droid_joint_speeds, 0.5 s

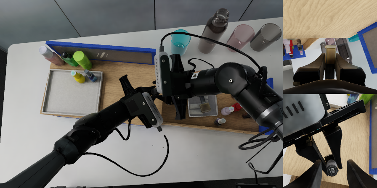R joints 28 101 -75 43 49 -94, 333 -13 222, 13 65 -75, 98 3 19, 32. L joints -32 102 -46 47 -22 -16, 338 2 170, 50 -66 -55, 86 44 26, 16. Camera 196 -1 780, 22 6 -97, -4 -100 -7

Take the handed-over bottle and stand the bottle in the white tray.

[-0.29, -0.25, 0.41, -0.04, -0.09, 0.11, 0.67, 0.23, -0.46, 0.23, -0.12, 0.17, 0.00, 0.89]
